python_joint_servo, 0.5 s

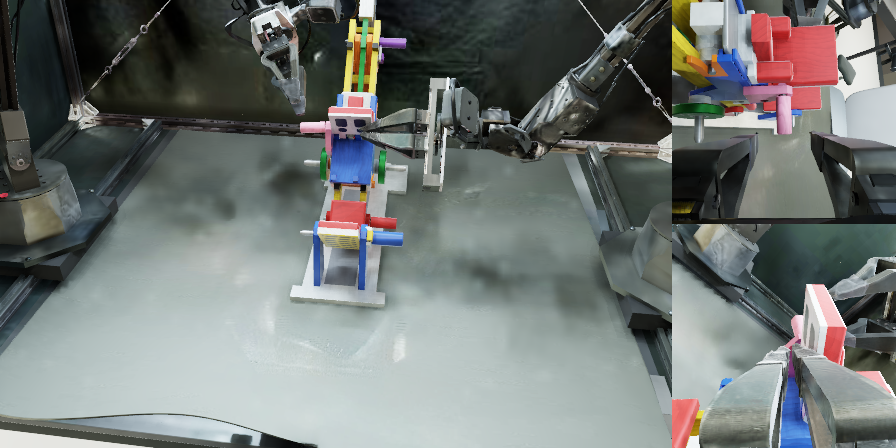R joints -15 4 56 -17 -62 -38, 63 -27 191, -1 100 0, 71 1 71, 0. L joints 42 9 11 -52 79 45, 119 80 206, -64 -48 -60, -70 4 72, 39. Camera -745 -87 587, 82 11 -56, 13 -99 0
right.servo_j([-0.261, 0.074, 0.982, -0.303, -1.076, -0.666])
right.gripper.move(0.000)
left.servo_j([0.728, 0.152, 0.199, -0.914, 1.386, 0.790])
left.gripper.move(0.039)

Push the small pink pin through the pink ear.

left.servo_j([0.751, 0.132, 0.184, -0.906, 1.411, 0.777])
left.gripper.move(0.040)
